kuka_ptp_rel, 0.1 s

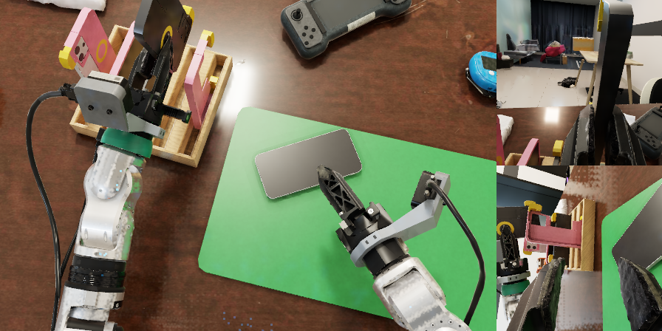R joints -15 -9 1 -13 90 41 -19, 316 -38 110, 74 62 -26, -3 -36 -93, 45. L joints -26 19 10 6 -18 -4 -11, 412 194 194, 96 -11 24, -11 -99 0, 10. Camera 120 25 705, 31 7 -95, 22 -98 0

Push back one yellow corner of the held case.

R: PTP_REL {A1 -0.24, A2 -2.65, A3 -0.52, A4 -0.09, A5 0.20, A6 1.74, A7 3.77}
R: GRIP(45.5)
L: PTP_REL {A1 -0.72, A2 1.48, A3 -0.77, A4 -2.56, A5 -2.83, A6 4.29, A7 -2.63}
L: GRIP(0.0)
